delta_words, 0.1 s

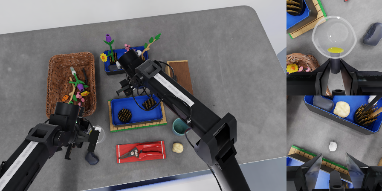R -31 677 309, -17 94 30, 85 -1 52, 48. L -218 677 119, 4 98 22, -27 22 -94, 20. Camera 743, 0 93 36, 100 0 0

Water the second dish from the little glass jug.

R open 1 L right 2 down 10 near 5 tipnear 1 cw 1 tipright 1 close 20
